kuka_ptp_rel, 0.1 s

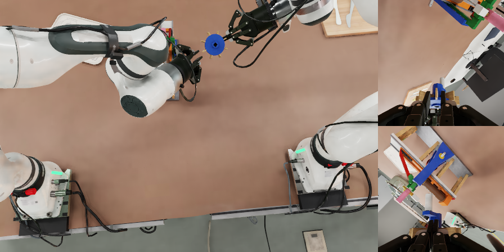R joints 33 -12 -14 -146 73 121 12, 375 -192 293, -10 86 -50, -71 -42 -57, 4. L joints -61 6 -7 -124 103 151 101, 309 -91 304, 70 -51 -50, 71 41 57, 19. Camera -210 -24 1088, 33 -2 -94, -9 -100 -1

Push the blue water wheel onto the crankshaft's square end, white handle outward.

R: PTP_REL {A1 -0.01, A2 -0.01, A3 0.02, A4 -0.06, A5 0.05, A6 0.03, A7 -0.08}
R: GRIP(0.3)
